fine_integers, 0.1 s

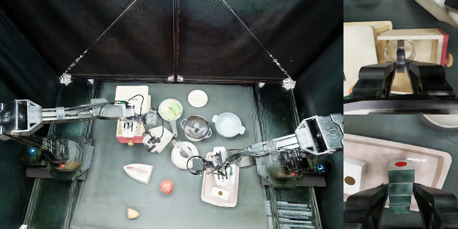R -40 -207 40, -1 -10 -100, 100 2 -1, 36. L 144 181 116, 21 -2 -98, -98 2 -21, 12. Camera -210 -12 1015, 40 2 -91, 3 -100 -1
-4017,-20693,3997,21548,21962,-1175,3565,14424,18114,11611,-21005,21371,-2376,1172

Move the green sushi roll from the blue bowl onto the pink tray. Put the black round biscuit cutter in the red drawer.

-4018,-21435,3293,21154,21928,-1395,2546,15141,17995,10306,-20887,21329,-2126,0
